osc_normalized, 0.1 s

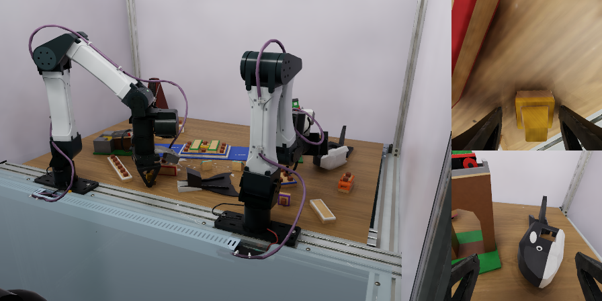R 369 -342 112, 98 -11 -16, -9 -99 14, 89. L 96 77 16, 1 1 -100, -69 -73 -1, 54. Camera -722 -550 503, 85 38 -37, 41 -91 0

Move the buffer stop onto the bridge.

[0.000, 0.000, 0.000, 0.000, 0.000, 0.000, -1.00, 0.001, -0.001, -0.003, 0.000, 0.000, 0.000, -0.20]
